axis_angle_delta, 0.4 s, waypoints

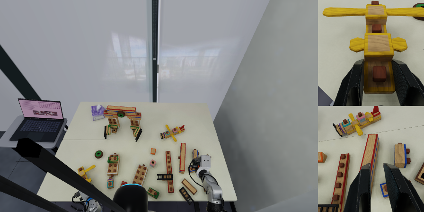R 297 -304 158, 86 13 -49, 2 -98 -22, 16. L 208 303 45, 73 52 -45, 57 -82 -1, 31. Camera -62 -68 1000, 68 -4 -73, -3 -100 2

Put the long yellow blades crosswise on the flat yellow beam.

right position: -1.7 -3.1 -0.3; rotation: -0.75 0.21 -0.62 11.0; gripper: 1.5
left position: -0.1 -0.3 -0.4; rotation: -0.73 0.68 -0.03 1.1; gripper: 0.0
